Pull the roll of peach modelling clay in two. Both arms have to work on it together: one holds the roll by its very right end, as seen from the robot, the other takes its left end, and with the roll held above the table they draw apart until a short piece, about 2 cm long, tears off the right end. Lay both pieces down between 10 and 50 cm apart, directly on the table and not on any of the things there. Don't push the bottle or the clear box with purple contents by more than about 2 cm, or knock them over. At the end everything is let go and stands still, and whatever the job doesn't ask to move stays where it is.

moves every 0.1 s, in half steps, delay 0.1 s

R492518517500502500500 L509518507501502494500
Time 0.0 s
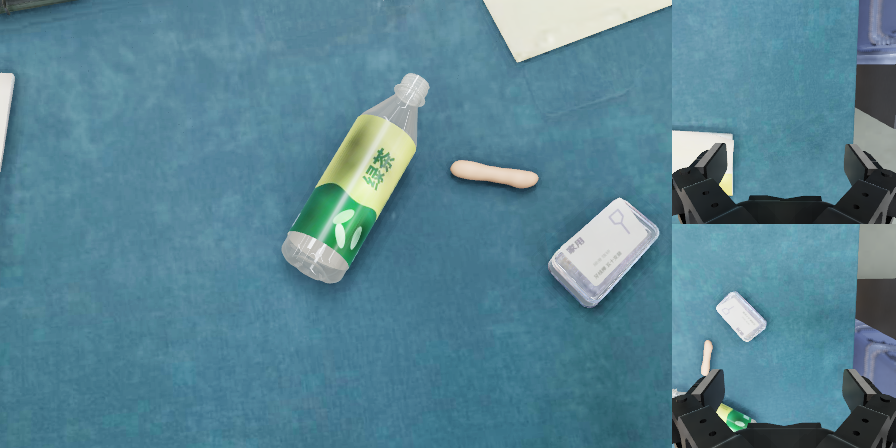C570 R559635295497600501503501400085e565551177 L435638286502600496504496400085e439551170

R484536534500504500500 L517538514499504488500
R476558552498506500489 L528560521500506482490
R467580563496508500489 L536578524498508478490
R463592566492510499489 L537588526497508475491
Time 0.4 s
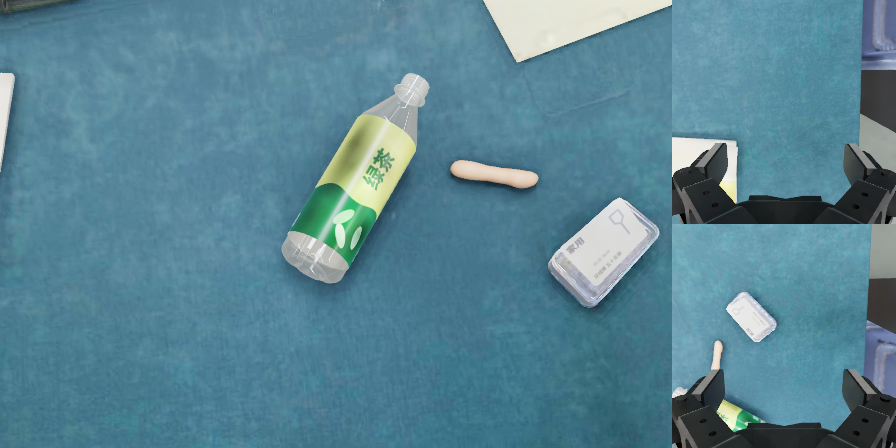C570 R558638300498600504502504400075e564549182 L437642288507600498502498400075e438550173

R460596568492510499492 L539592526495510475494
R460594568492510501493 L539590526495510475494
R460588570494510501493 L537588526495510475494
R460584572494510501492 L537588526497508475494
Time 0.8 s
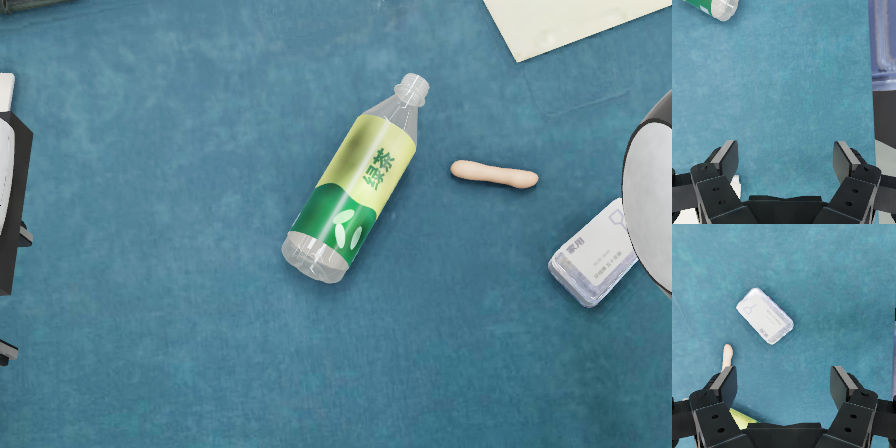C570 R554651309499600503498503400067e563545196 L443653291518598496497497400069e435547182

R460586572494512501493 L537588526497508475494
R460586570494512501493 L536588524496508477494
R460590568494510501493 L536588522496510477494
R463594566494510501493 L536588522496510477494
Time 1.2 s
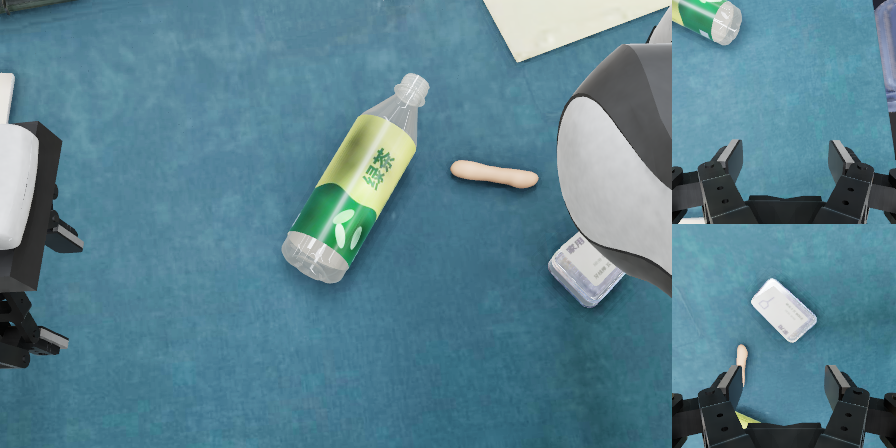C570 R549661318499600503494503400060e562543212 L448663295530595495493497400062e433544194

R465596565494510501493 L534588522498508480494
R467598561494510499493 L532588522498508480494
R469600559494510499493 L532588522498508480494
R472602557496510498493 L532588524498510480494
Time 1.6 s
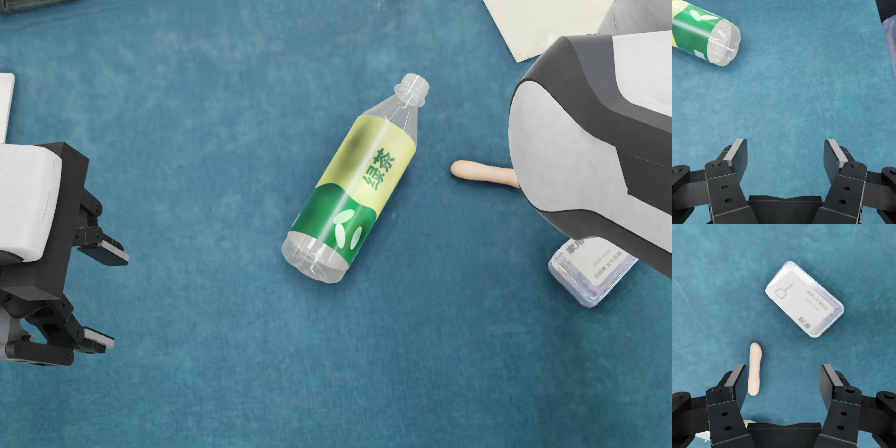C570 R545673325498600502489502401047e560545228 L454674296541591494489498401051e433543207

R476602552496508498492 L530586523498508482493
R479596544496508498493 L526580523498508486494
R482586534496506498493 L520574518497508490494
R487574529496506498500 L516562518497506492500
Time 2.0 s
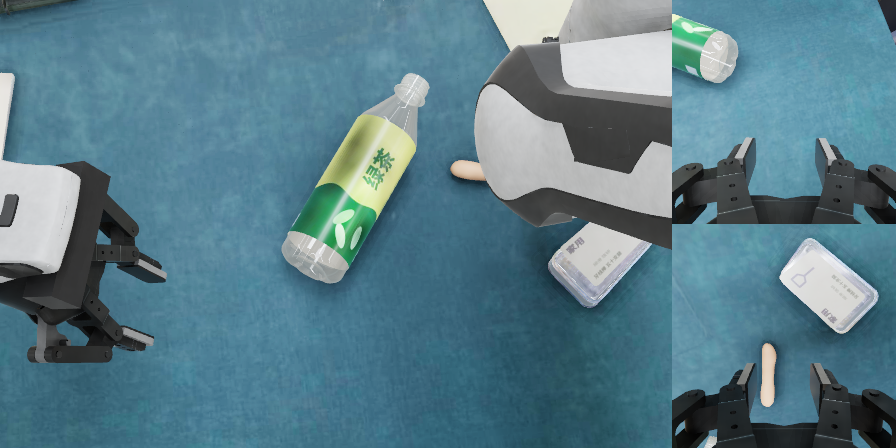C570 R543686331498600501485501401039e559548241 L458684297549587492486499401045e436544220

R489560525498504496500 L514552516499506492500
R492544519 L511538513499504494500
R492538515 L511532509499504494500
R495536513498502498500 L511528507499502494500
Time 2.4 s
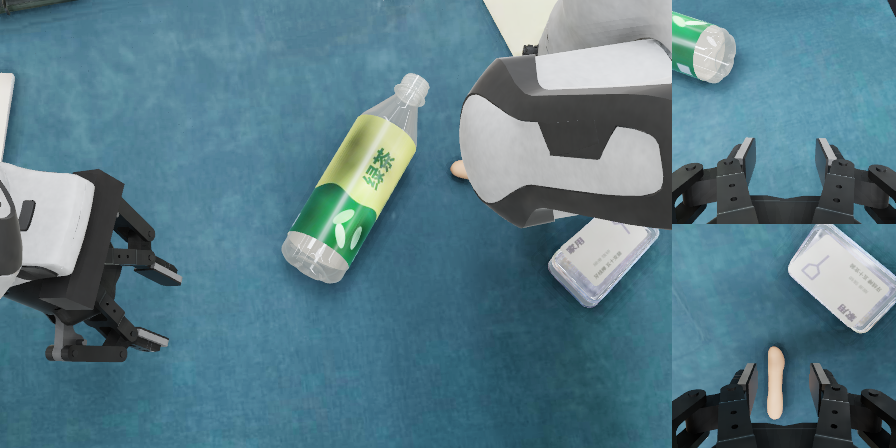C570 R542692333499600500484500401039e558551248 L460689299551585491484499401045e438546228

R497536512 L513526505499502492500
R499538510498504498500 L514528503499504492500
R499538510 L514528502499504492500
R499540510 L514530503497504494500
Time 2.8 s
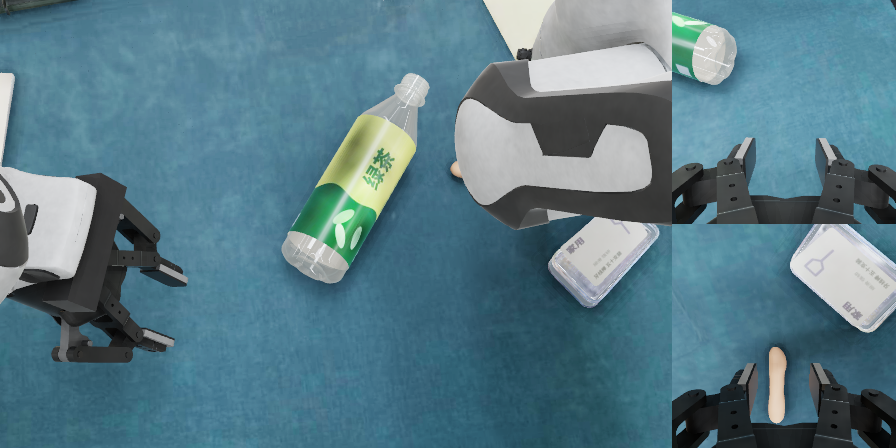C570 R541694333499600500483500401039e558552250 L461691299554584491483500401045e439547231

R499534510 L512526503497504494500
R499528510 L510522505
R499524510 L510518505
R499520510 L508514505
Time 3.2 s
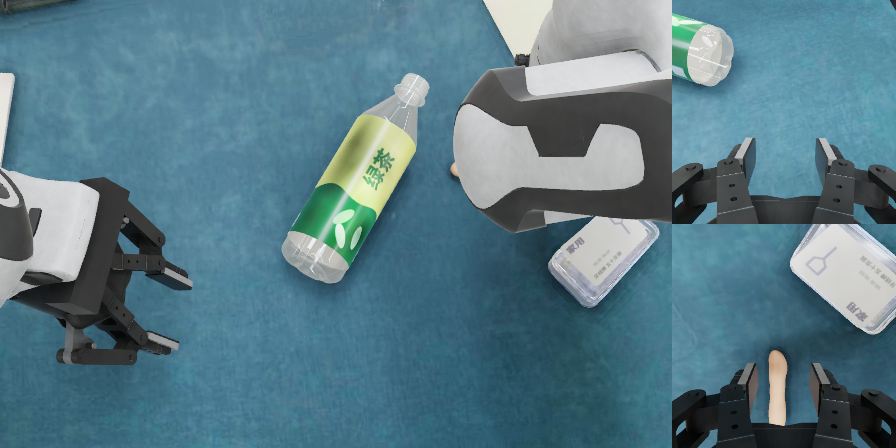C570 R541696333499600500482500402039e558553252 L461693299555583490482500402045e440547233

R499516508 L508512503
R499514506 L508512503
R500512504 L508512503
R500512504 L508512503
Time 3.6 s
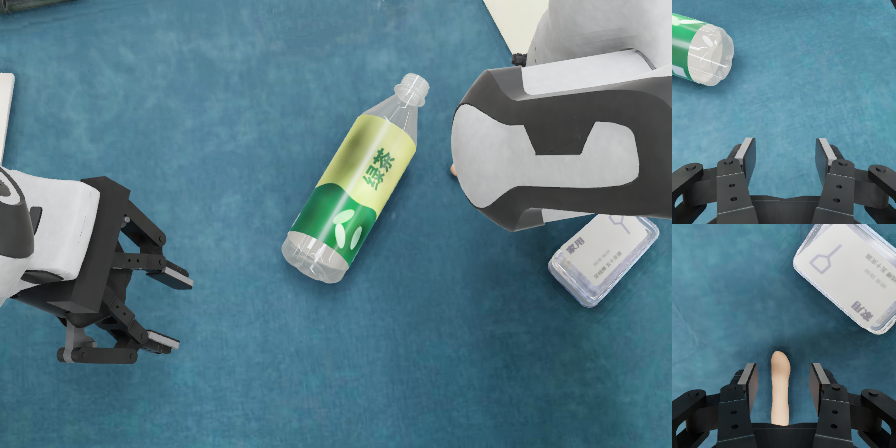C570 R541697334499600500482500402039e558554253 L461693299555583490482500402045e440548234

R500512504 L508512503
R500512504 L508512503
R500512504 L506514503
R500512504 L504512502
R500510504 L502508500
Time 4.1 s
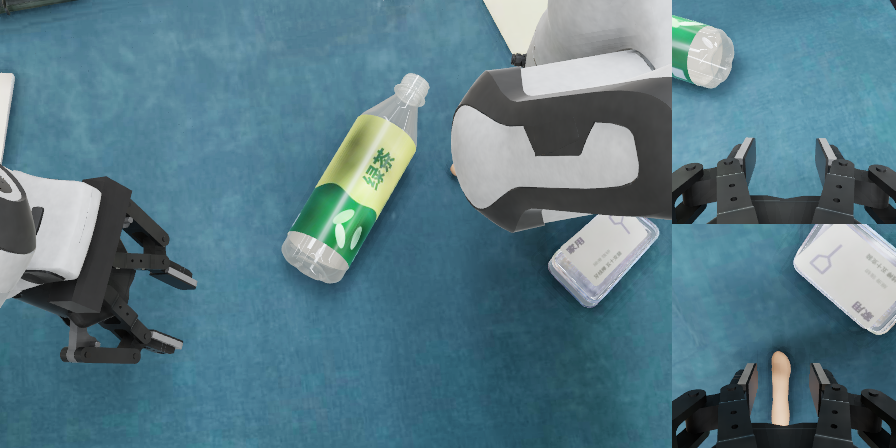C570 R541697334500600500482500402039e558554253 L462694299556582489482500402045e440548235

R500508502
R500504502
hold
hold
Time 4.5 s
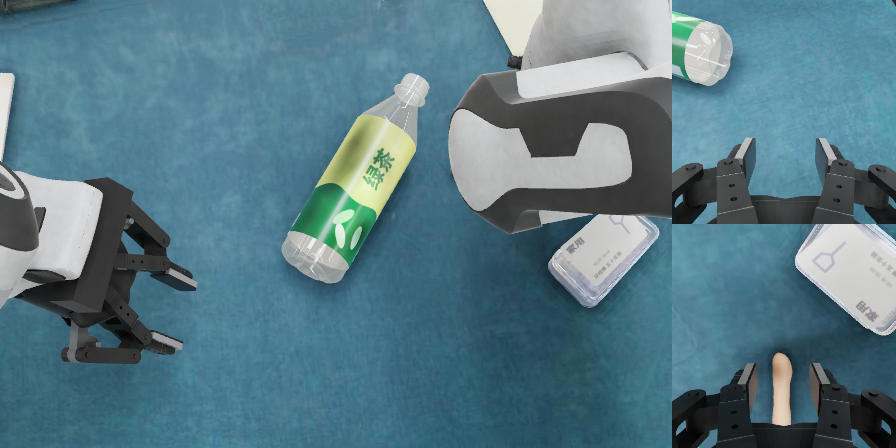C570 R541699334500600499482499402039e557555254 L462695299556582489482499402045e440548236

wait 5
R502508498500500500493
R502518498500500500493
R502524498500500500493
R502522498
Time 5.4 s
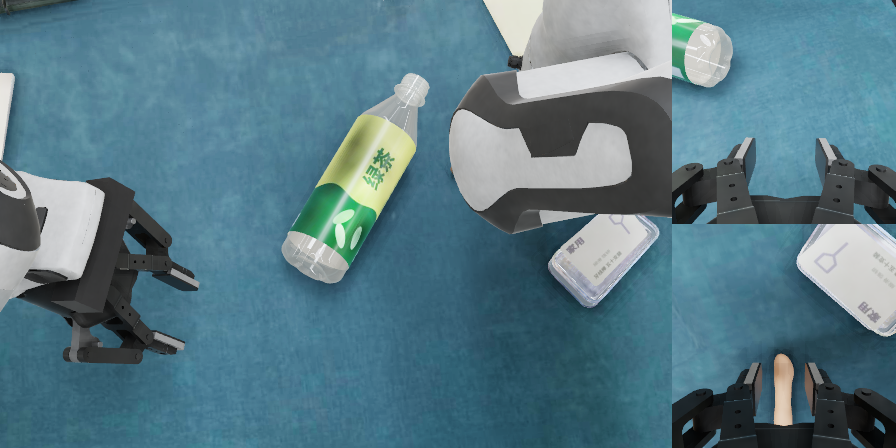C570 R541700335500600500482500402032e557555255 L462695299556582489482499402045e440548236

R502522498
R502522500
R500520502
R500520502500500500493
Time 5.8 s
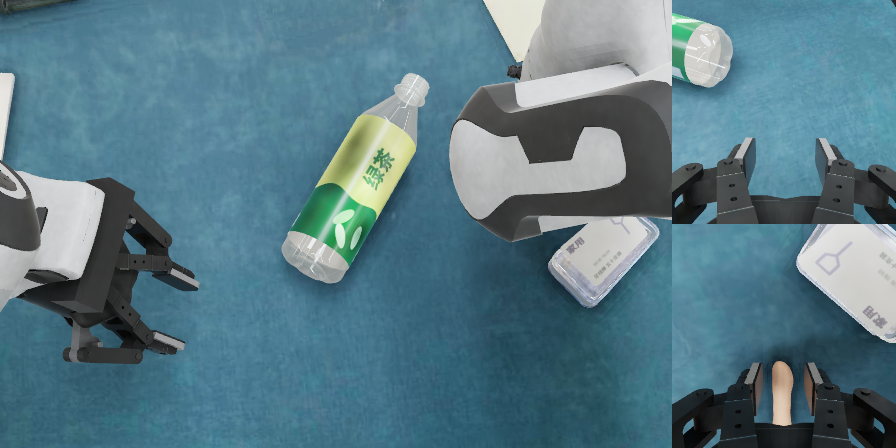C570 R542703334500600500482500402032e557557257 L462695299556582489482499402045e440548236

R500520502500500500493
R500514502500500500494
R500510502
R500504502
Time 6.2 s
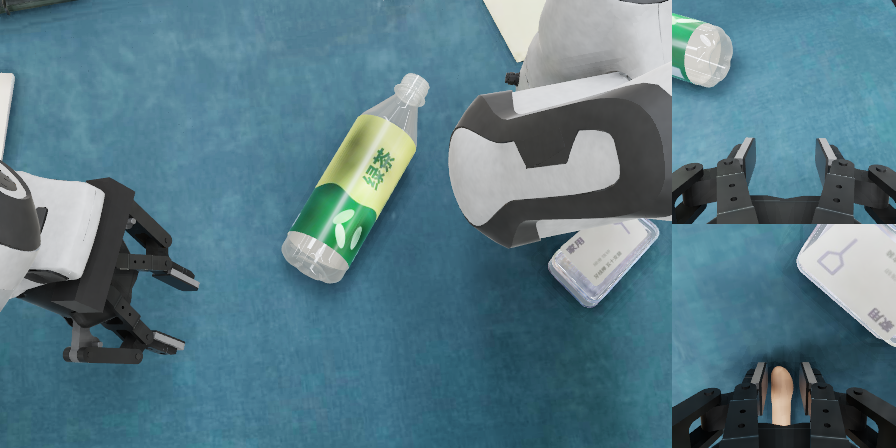C570 R542705334500600499482499402025e557558258 L462695299556582489482499402045e440548236

hold
hold
hold
R500502502500500500475
R500502502500500500475
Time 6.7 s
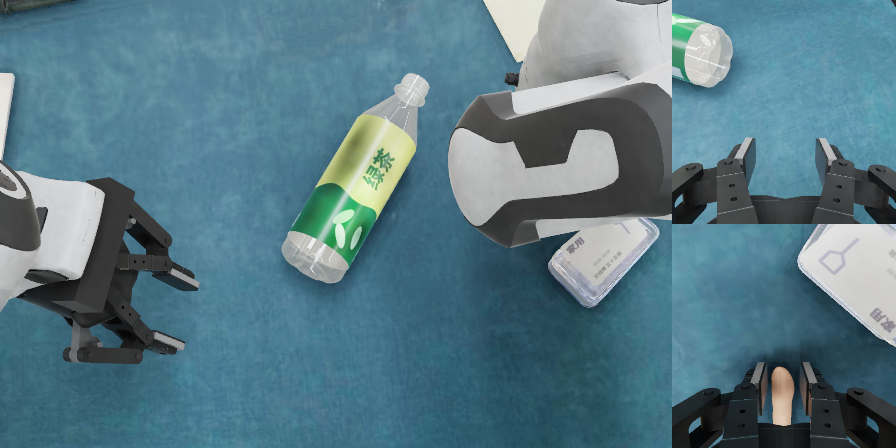C570 R542705334500600500482500402025e557558259 L462695299556582489482499402045e440548236

R500502502500500500475
R500502500500500500485
R500502500500500500485
R500502500500500500485
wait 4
R498484500
R498466500
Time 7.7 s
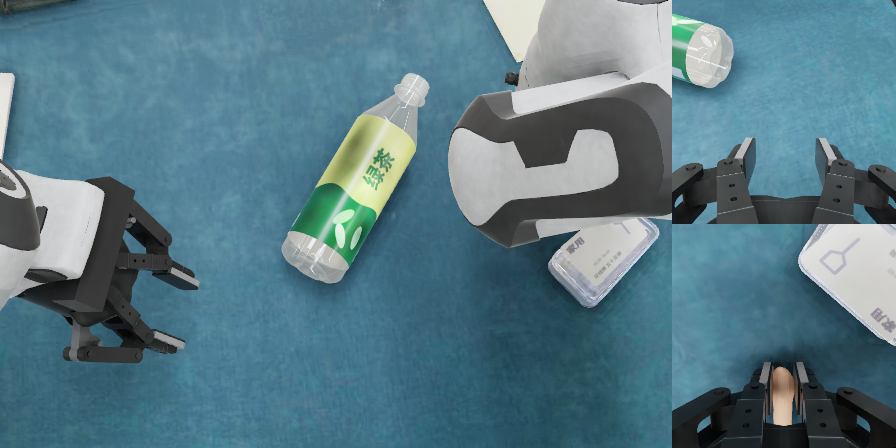C570 R542705334500600500482500402015e557558258 L462694299556582489482499402045e440548236

R483426488
R471388473
R448368446
R428360424
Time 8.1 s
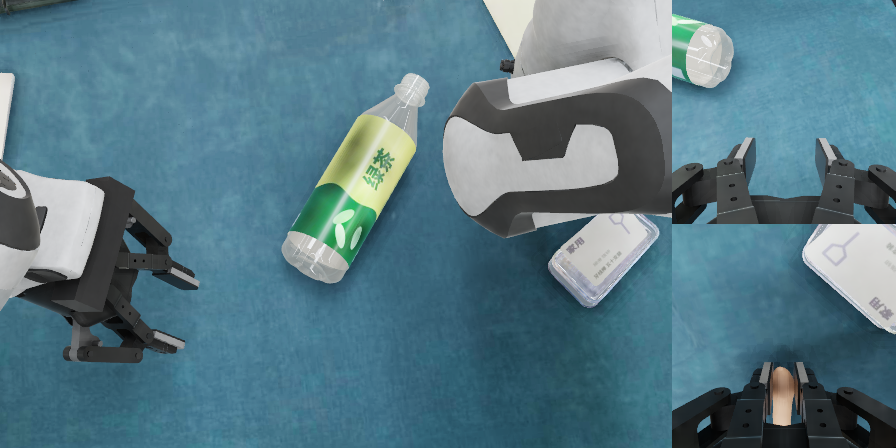C570 R538697335500600500482500402015e556555254 L462694299556582489482499402045e440548236

R444394424
R447424414
R451450410
R448462408
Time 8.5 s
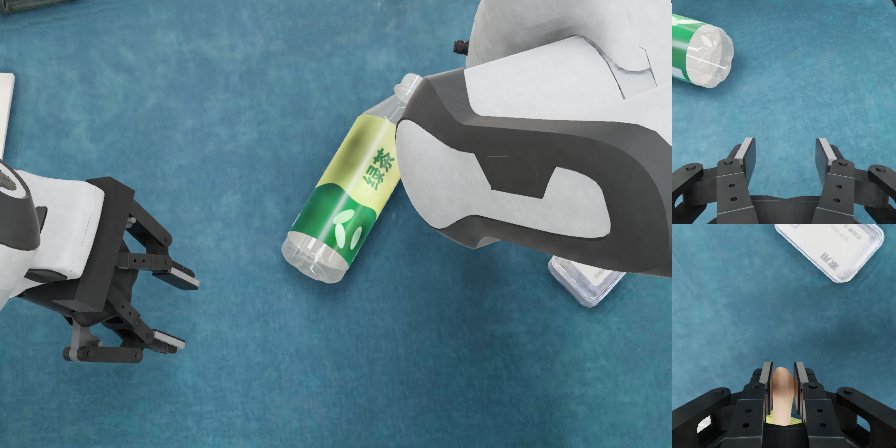C570 R528685329501600502483502401015e555549242 L462694299556582489482499402045e440548236

R438468405
R432470404
R434470404
R434476404
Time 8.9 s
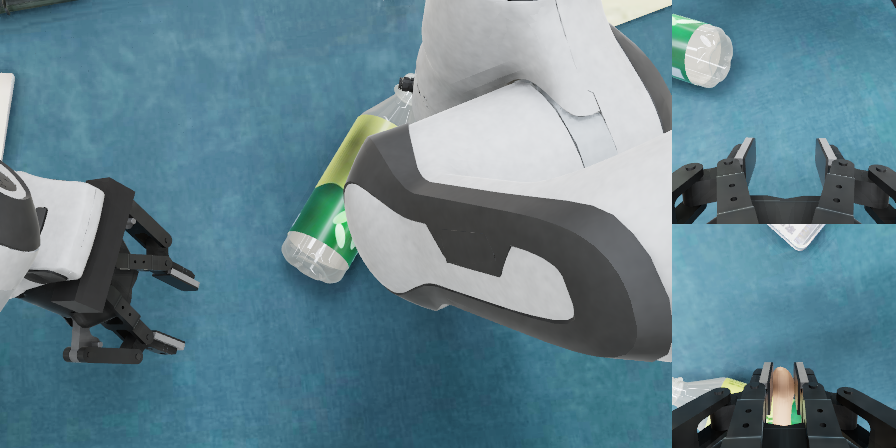C570 R518683321501600501483501401015e554547237 L462694299556582489482499402045e440548236

R438482407
R439486409
R439494411
R439500415
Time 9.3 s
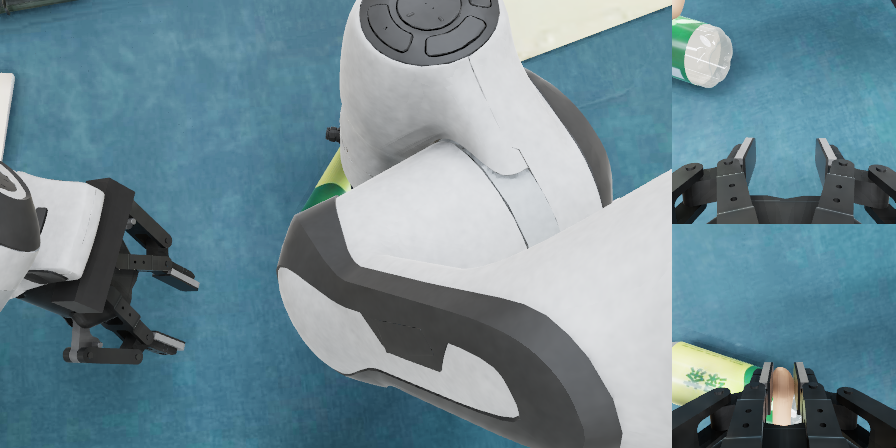C570 R505683310501600500483500401015e551547233 L462694299556582489482499402045e440548236

R441506417
R445514428
R454520439
R463524450
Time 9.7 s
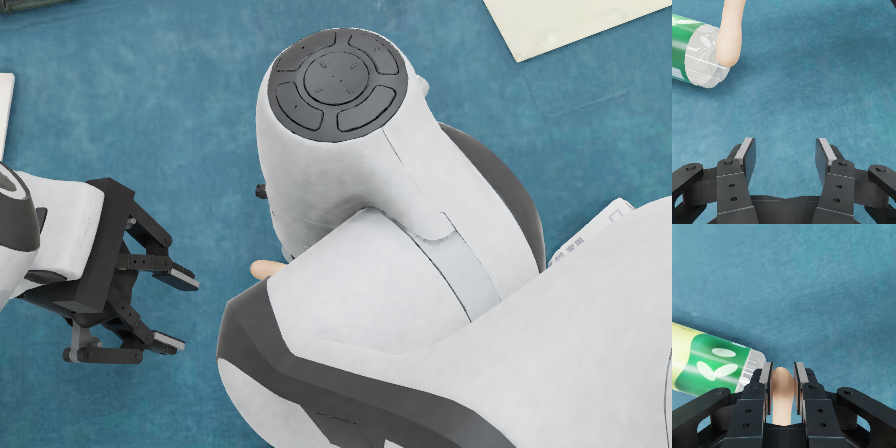C570 R494685301500600500483500402015e549547232 L462694299556582489482499402045e440548236

R472526461
R479526468
R487522474
R492522481
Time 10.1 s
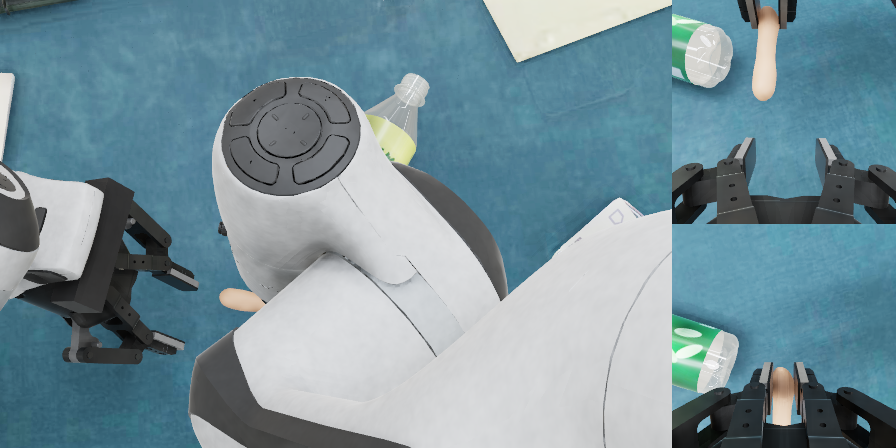C570 R489688297500600500482500402015e547547234 L462694299556582489482499402045e440548236

R494520485
R495518487
R493518489
R491518489
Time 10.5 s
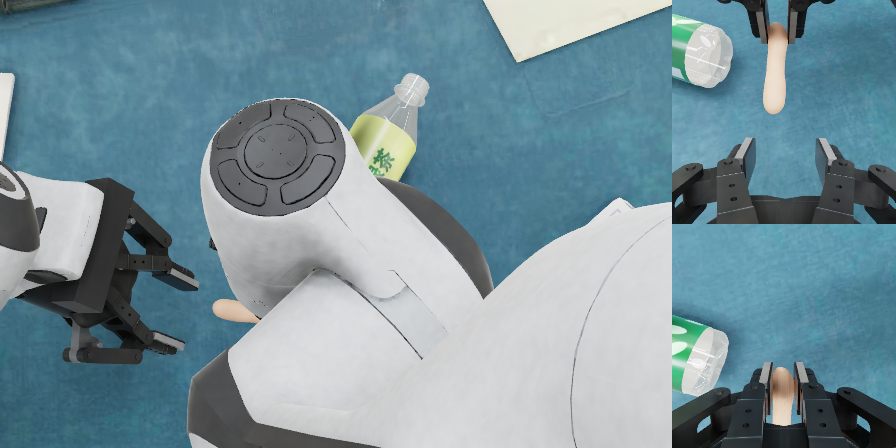C570 R488691296500600500482500402015e546548236 L462694299556582489482499402045e440548236

R491516491
R495510493
R496506496
R498502496
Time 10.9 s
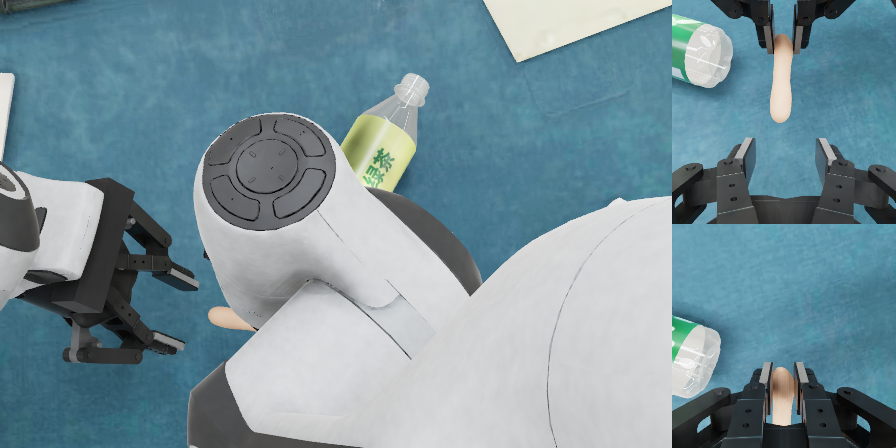C570 R487693295500600500482500402015e545549237 L462694299556582489482499402045e440548236

hold
hold
hold
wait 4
R504500498
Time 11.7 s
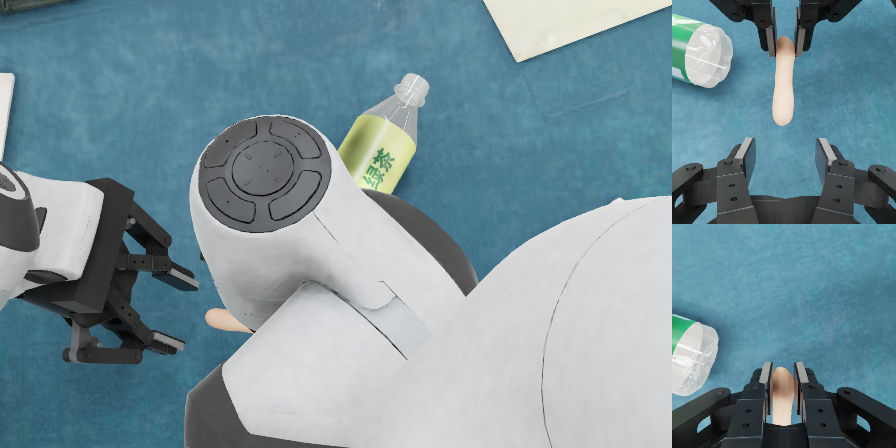C570 R486693294500600500482500402015e545549237 L462694299556582489482499402045e440548236

R506500501
R506500501
R506500501 L518502498500502502493
R506500501 L532502497500504502493
R506500501 L534502498500504500494
R506500501 L537502496
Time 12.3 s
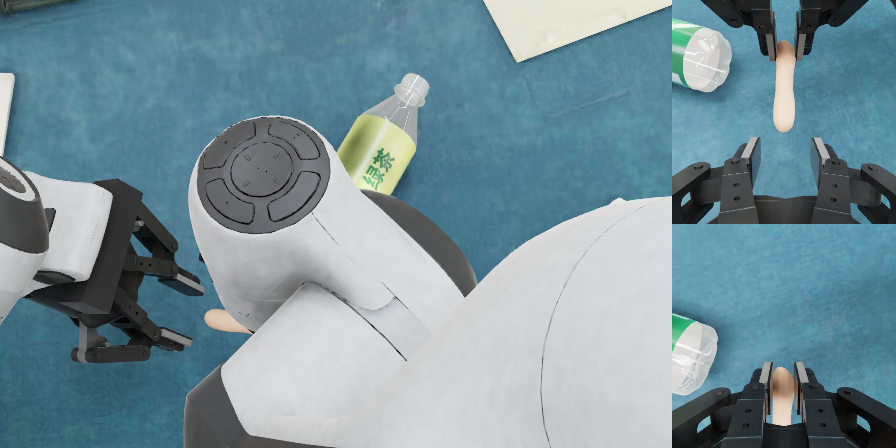C570 R486693295500600500482500402015e545549237 L465694299556582488480500402037e441548236

R504500500 L533502495500502500500
R504500498 L531504495
L526504497
L525502497500502502492
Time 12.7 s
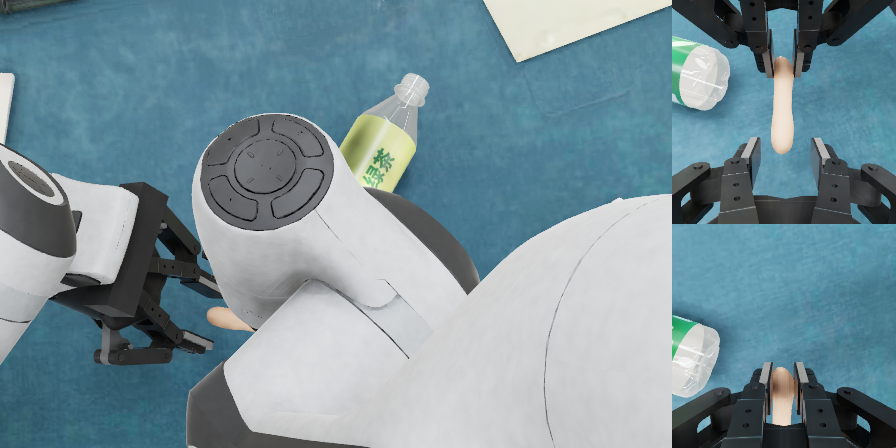C570 R487693295500600500482500402015e545549237 L469695298556582488479500402038e442548236

L525502497498502502492
L523502496498500502493
L521502496
L518502498
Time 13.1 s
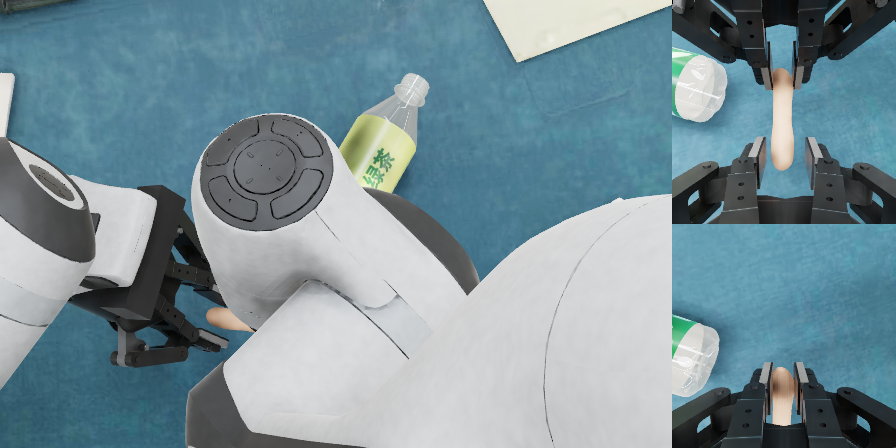C570 R486693295500600500482500402015e545549237 L471695298555582487478500402030e443548236

L514502498
L510502499
L508502499
L506502499
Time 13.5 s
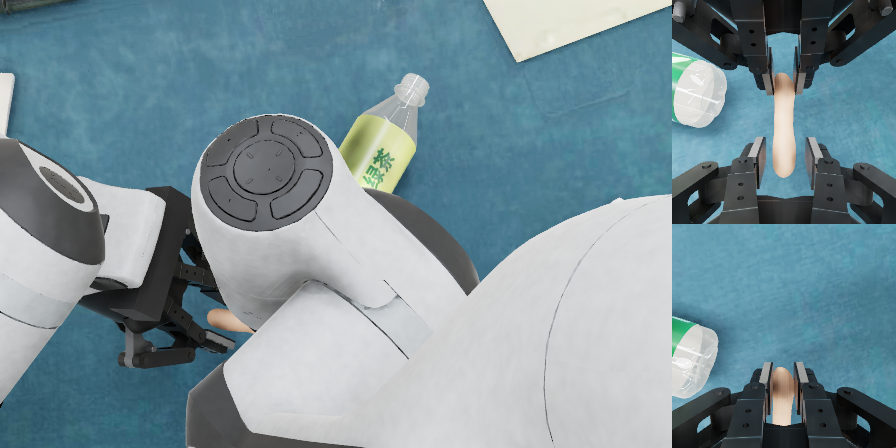C570 R487693294500600500482500402015e545549237 L472695297555582487478500402030e443548236

L506500499
L508500499
L506500501
L506500501
L504500500
L504500500
L504500500
L504500500
hold
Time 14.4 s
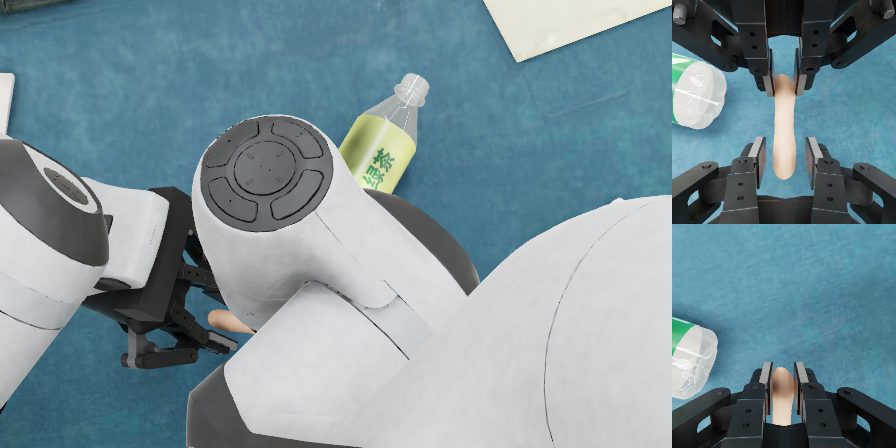C570 R487693294500600500482500402015e545549237 L473695297555582487478499402030e443548236

hold
hold
hold
hold
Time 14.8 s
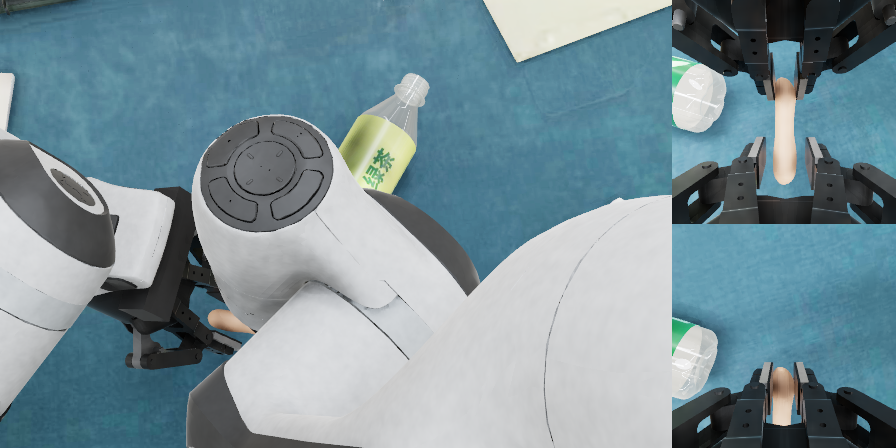C570 R487693294500600500482500402015e545549237 L473695297555583487478499402030e444548236

hold
hold
hold
hold
L500500500500502500470
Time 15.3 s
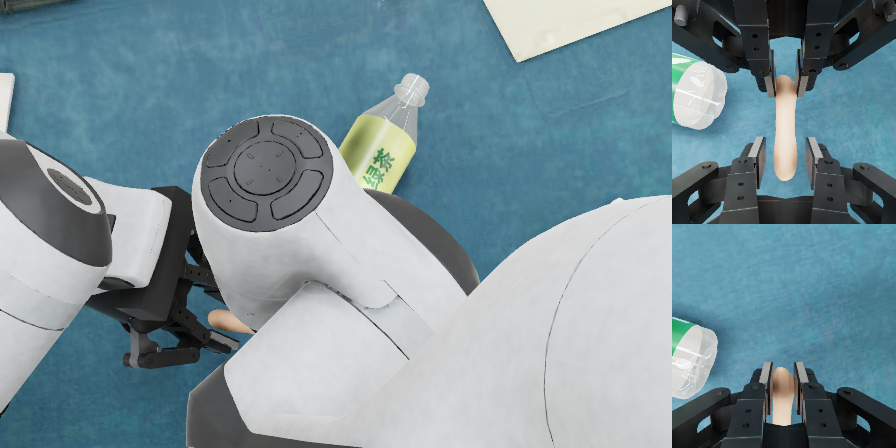C570 R487693294500600500482500402015e545549237 L473695298555583487479499402030e444548236

L500500500500502500470
L500500500500502500471
L500500500500502500484
L500500500500502500484
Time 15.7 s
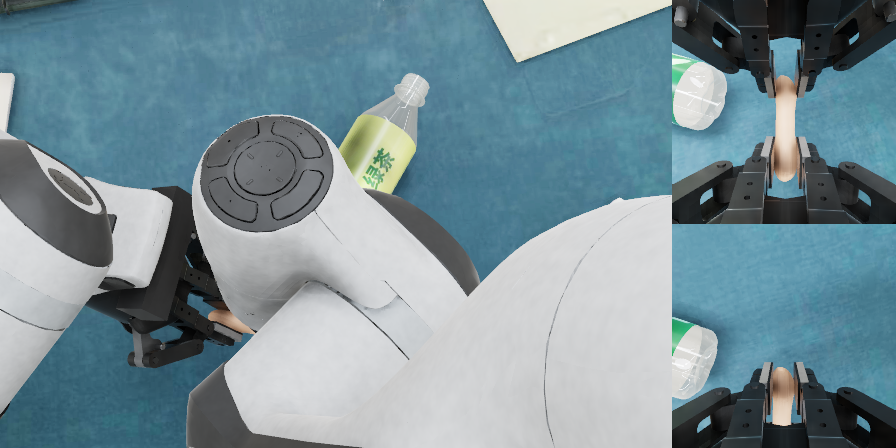C570 R487693294500600500482500402015e545549237 L473695298555583487479499402016e443548236

L500500500500502500484
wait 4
R504498500 L496500502
R508498499 L492500503
R519498496 L481502504
R529498493 L469502507
R545498491 L455502511
R554496488 L444502512
R541494488 L454500513
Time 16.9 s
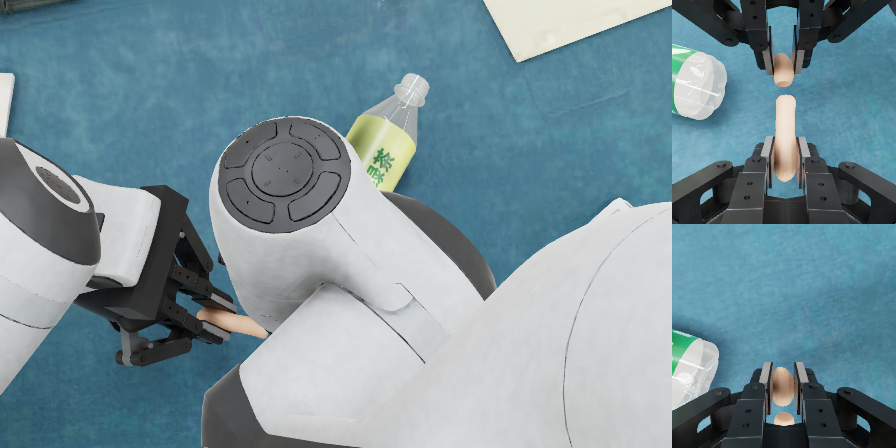C570 R492693294502600499483499401015e546548236 L469695298554583487478499402016e443548236

R536494488 L458502514
R527494489 L462502512
R525496489 L467504510
R521496492 L469504509
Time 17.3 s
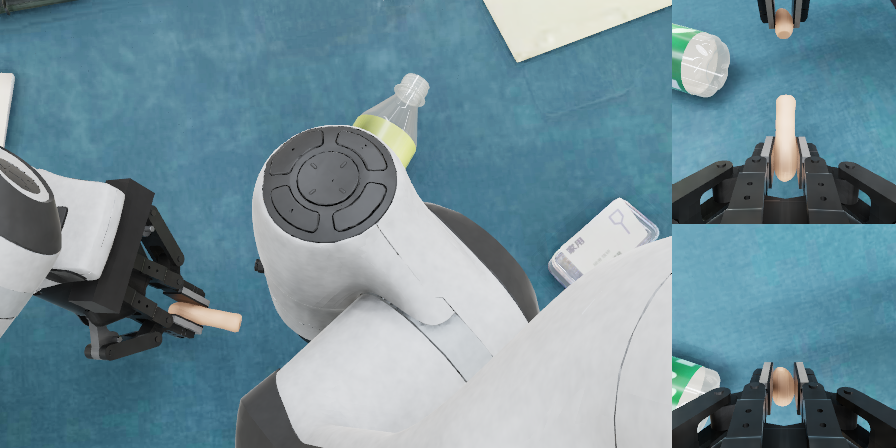C570 R497693292502600499483500401016e548547233 L464694299554583488479500402016e441548236

R521498494502504504490 L471506509
R519496496502504504490 L473506509
R519498496502504504490 L473508509
R513496495 L475508509
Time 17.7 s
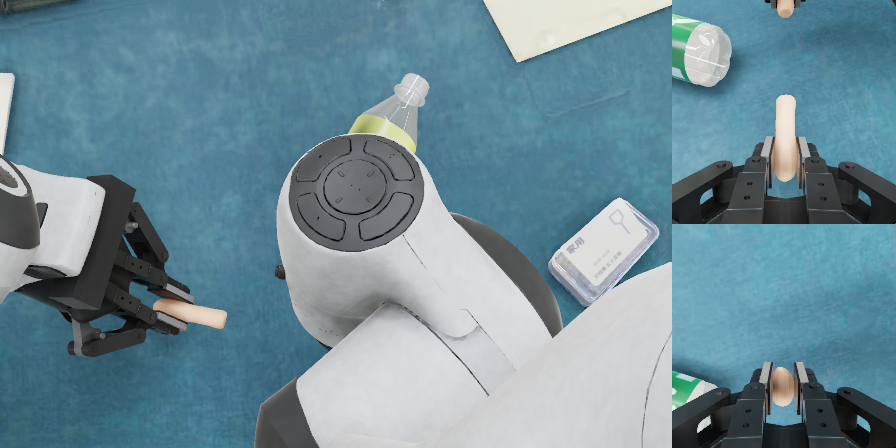C570 R500693292502600499483500401015e549546231 L461694300554583488479500402016e440548236

R510496497 L477510508
R508496497 L479510508
R504496498 L483510506
L487512507
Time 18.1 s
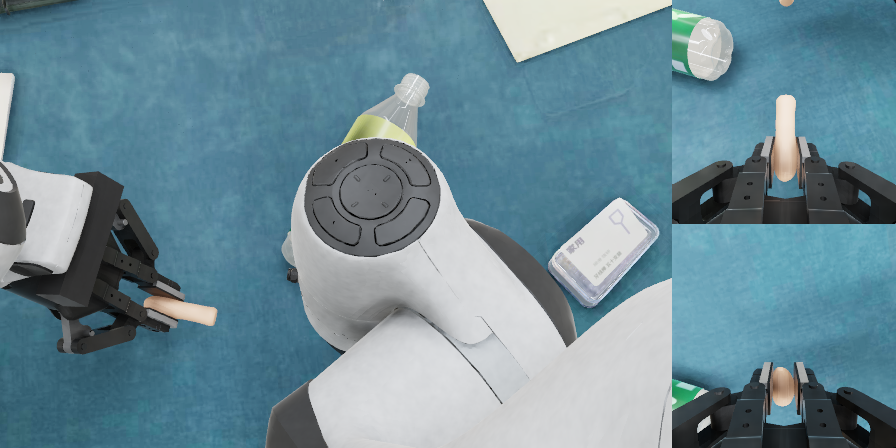C570 R502693291502600499483500401015e550546230 L459694300555583488479500402016e440548236

L487512505
L489512505
L489512505
L489512505
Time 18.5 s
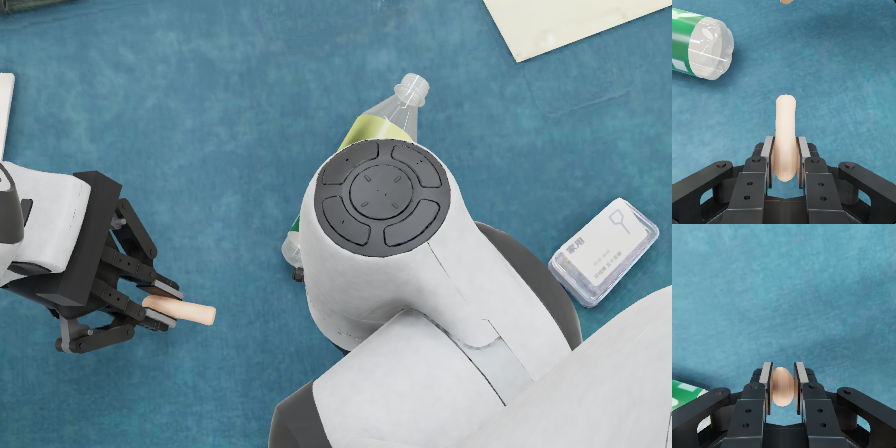C570 R502693291501600500482500402015e550546230 L459694300555583488479500402016e440548236

L489512505
L489512505
R496500498 L489512505
R496500498 L491512505
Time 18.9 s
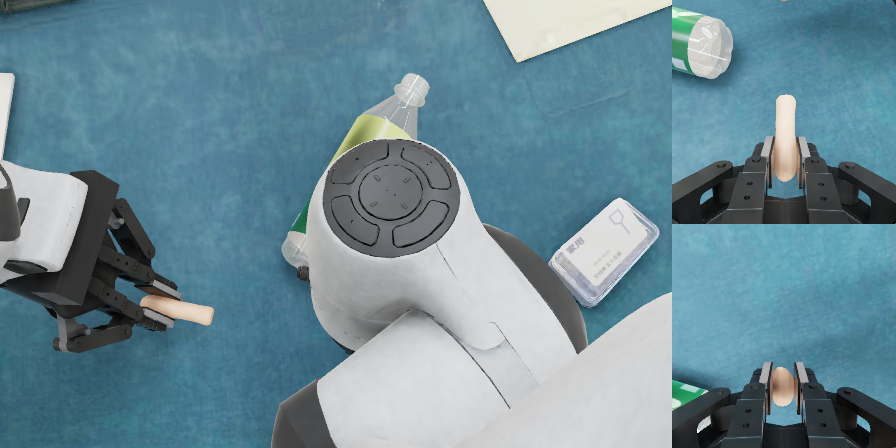C570 R502692291500600500481500402015e550546230 L458694301555583488478500402016e440549237

L496508504
L502504502
L504500500
L506496499
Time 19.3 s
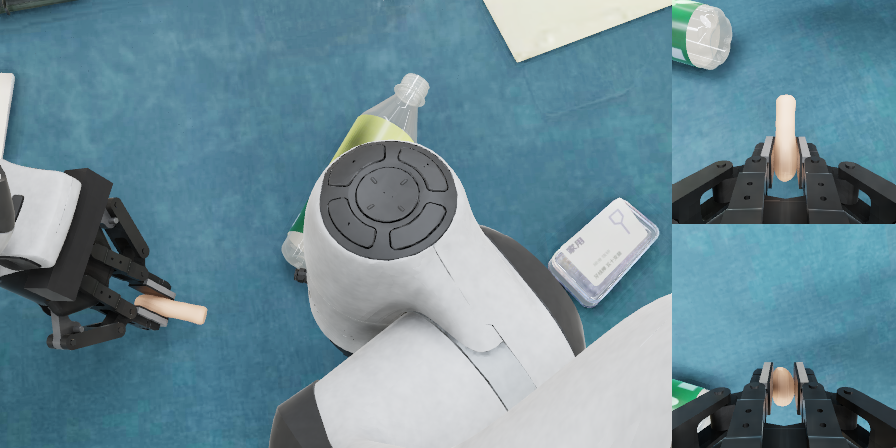C570 R502692291500600500482500402015e550546229 L457696301555583487478499402016e440550239

L506496499
L506496499
L506496499
L506496499
L506496499
L506496499
L504496498
L502496498
L500496500
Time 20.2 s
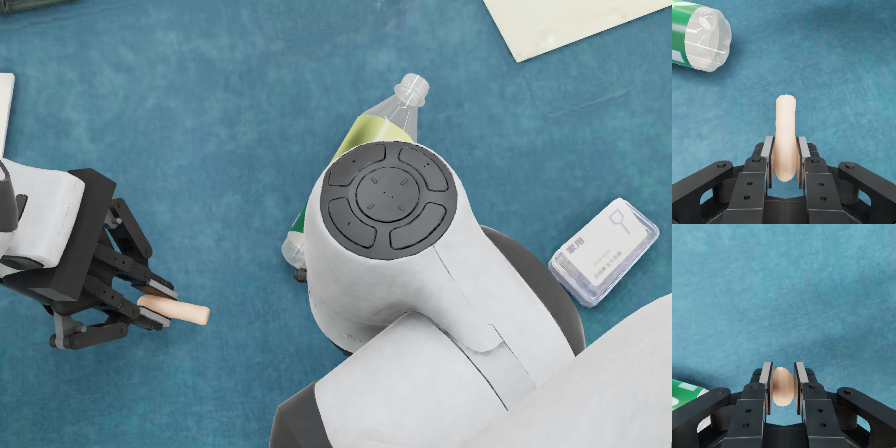C570 R502692291500600500482500402015e550546229 L458696301555582486477499403016e440550239

L500496500
L500496500
L500496500
L500496500
L500496500
L500496500
L500496500
L500496500
R506522499 L494510501503498508490
R512542497 L488526501506498519490
R512560497 L488540499505498525490
R510576499 L493548493505498529490
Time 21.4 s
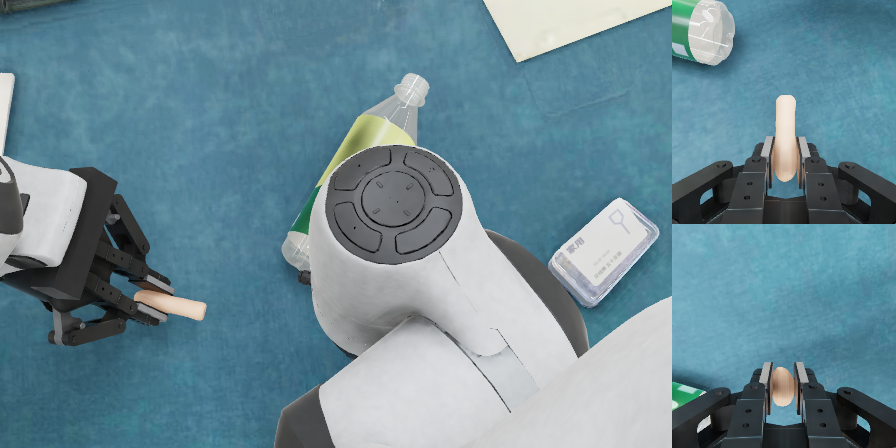C570 R503693291500600501482501402015e550546230 L456697302551585489478501403016e440550239

R502574500 L499546490502500522490
R496566502 L501544490498500514490
R492552501 L501538492497500508490
R489538505 L496534496497498506490
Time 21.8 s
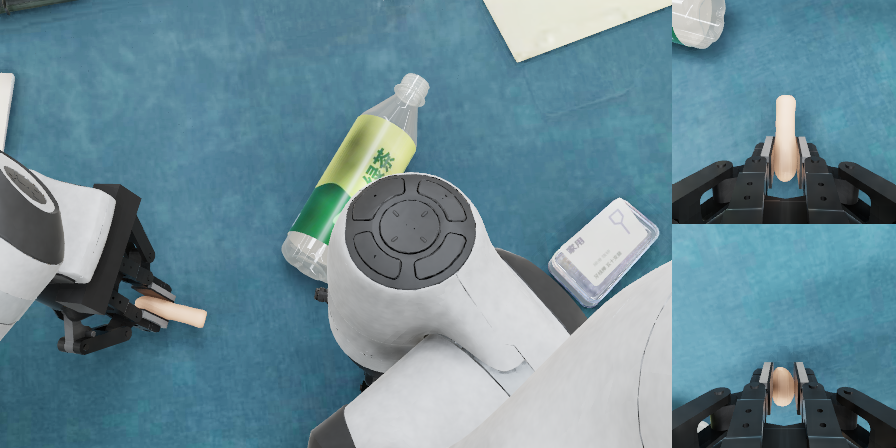C570 R505701290500600500482500402015e548548236 L456700302544590491477501403016e442550240

R487528507498500500519 L496530498498498504518
R487522509500500500519 L500526500498498504518
R487520511500500500519 L502524500498498504518
R487520509500500500512 L502522502500498504510
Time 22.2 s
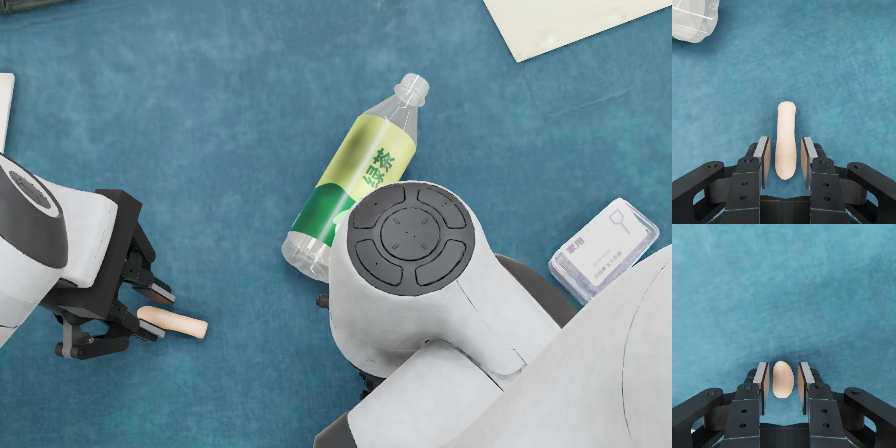C570 R505702290500600500482500402034e548549238 L456701301543590490477500403034e442550240

R489520509 L502522502
R489520509 L502522502
R489520509 L502522500
R489520509 L502522500
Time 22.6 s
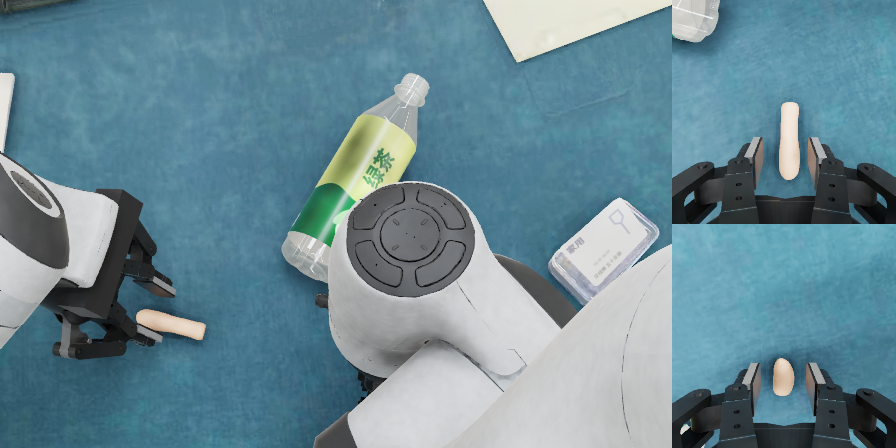C570 R505702290500600501482501402034e547549239 L456702301542590490477500403034e442550241

R489520509 L502520500
R489520507 L502518500
R491516505 L502516502
R494494503 L496498504
